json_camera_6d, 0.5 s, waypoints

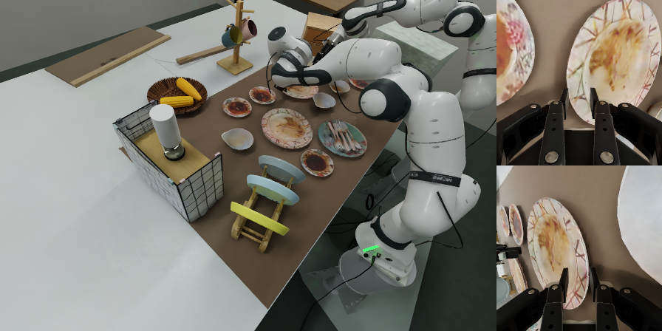R 359 -530 1265, -62 75 23, 42 7 90, 30. L 199 -398 1137, 27 26 93, 69 -73 0, 30. Camera 723, 11 -58 -81
{"right": {"position": [0.359, -0.530, 1.265], "rotation": [-0.664, -0.656, 0.360, 0.423, 0.069, 0.904], "gripper": 0.030}, "left": {"position": [0.199, -0.398, 1.137], "rotation": [-0.676, -0.636, 0.371, 0.687, -0.727, 0.004], "gripper": 0.030}}

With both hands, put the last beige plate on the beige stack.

{"right": {"position": [0.371, -0.526, 1.261], "rotation": [-0.689, -0.631, 0.358, 0.429, 0.044, 0.902], "gripper": 0.030}, "left": {"position": [0.188, -0.397, 1.140], "rotation": [-0.688, -0.632, 0.356, 0.676, -0.737, -0.002], "gripper": 0.030}}
